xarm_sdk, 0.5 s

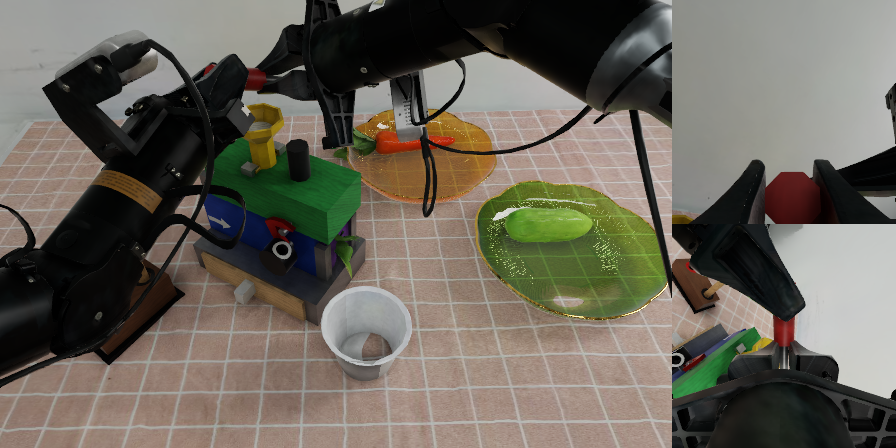R 426 83 304, 44 76 -48, 62 12 77, 9. L 395 118 326, 90 -38 19, -43 -78 46, 19. Camera 13 19 529, 70 1 -71, -1 -100 -3
right.set_servo_cartesian([426.4, 83.3, 303.8, 121.7, -24.5, 135.3])
right.set_gripper_position(73)
left.set_servo_cartesian([394.9, 118.3, 325.9, 67.2, -59.9, 87.2])
left.set_gripper_position(158)

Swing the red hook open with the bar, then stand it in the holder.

right.set_servo_cartesian([425.5, 82.3, 304.9, 122.0, -24.8, 135.0])
right.set_gripper_position(353)
left.set_servo_cartesian([393.7, 117.2, 325.0, 67.3, -60.3, 86.7])
left.set_gripper_position(0)
